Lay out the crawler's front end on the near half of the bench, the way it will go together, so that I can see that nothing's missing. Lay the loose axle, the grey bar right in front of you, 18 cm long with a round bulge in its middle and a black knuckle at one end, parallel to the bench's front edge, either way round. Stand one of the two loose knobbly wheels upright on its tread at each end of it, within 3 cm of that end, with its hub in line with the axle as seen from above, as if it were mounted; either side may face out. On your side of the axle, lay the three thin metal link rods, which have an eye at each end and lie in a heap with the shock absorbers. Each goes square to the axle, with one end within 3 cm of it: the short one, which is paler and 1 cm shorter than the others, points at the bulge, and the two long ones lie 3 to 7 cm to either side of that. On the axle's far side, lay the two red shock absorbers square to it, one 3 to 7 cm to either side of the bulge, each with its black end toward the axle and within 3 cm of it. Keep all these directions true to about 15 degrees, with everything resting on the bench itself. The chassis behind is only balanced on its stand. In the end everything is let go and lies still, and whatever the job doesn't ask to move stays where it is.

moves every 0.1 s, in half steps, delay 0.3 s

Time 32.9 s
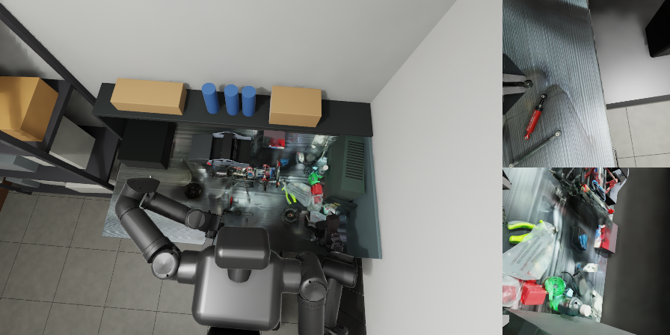C571 R580787293483558580598503518107e563755170 L465824277501600505403499524005e393727295

L556520494504490498496
L556518492504492498496
L558518494504492498496
L542530501502494498496
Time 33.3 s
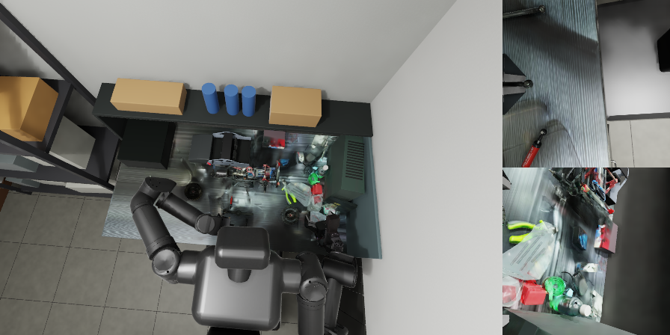C571 R580787293483558580598503518107e563755170 L476828276501600509401499517005e404736299

L527540508502496500496
L509540513
L505534510
L499526508
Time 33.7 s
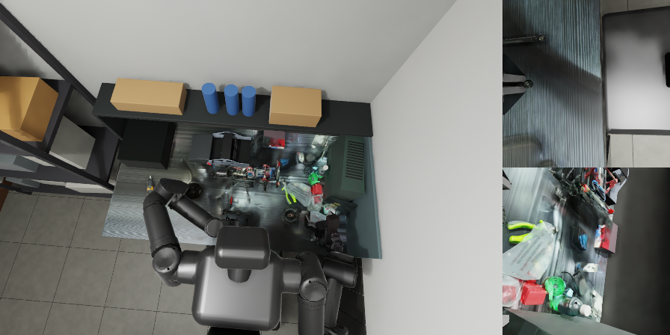C571 R580787293483558580598503518107e563755170 L486832276501599511401500512005e413744300

L498518504
L498510500500500500515
L500506498500500500515
L500504500500500500512
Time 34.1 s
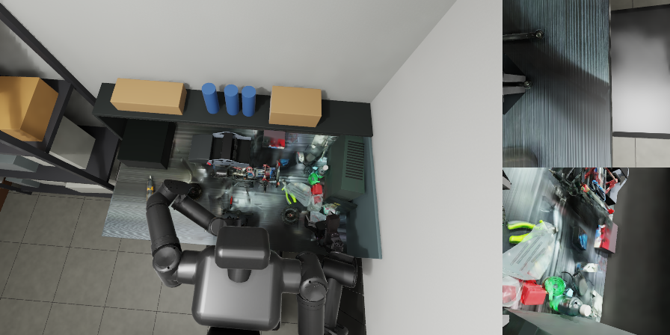C571 R580787293483558580598503518107e563755170 L487838278501599512401500511005e415746300

hold
hold
hold
hold
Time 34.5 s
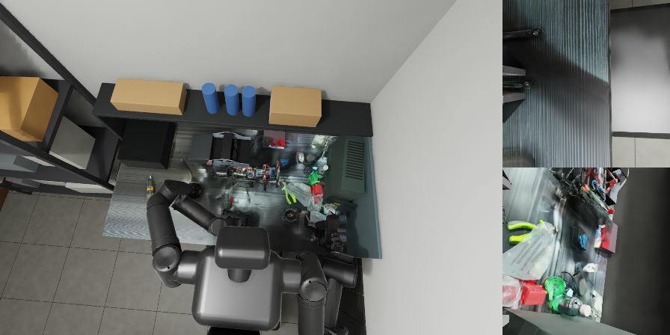C571 R580787293483558580598503518107e563755170 L487839278501599512401499511018e416747300

L500460500
L500420500
L472404508
L439406514
L455444511
L486482505
